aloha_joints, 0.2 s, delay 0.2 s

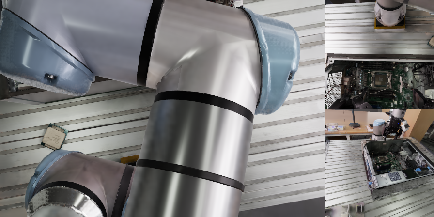R joints 67 -115 127 -98 -93 -24, 311 -4 215, -6 -2 -100, -1 100 -2, 87. Camera 147 -27 748, 3 -1 -100, -17 -99 0
[1.161, -1.999, 2.220, -1.719, -1.627, -0.417, 1.00]

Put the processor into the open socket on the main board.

[1.465, -2.169, 2.300, -1.650, -1.593, -0.239, 0.88]
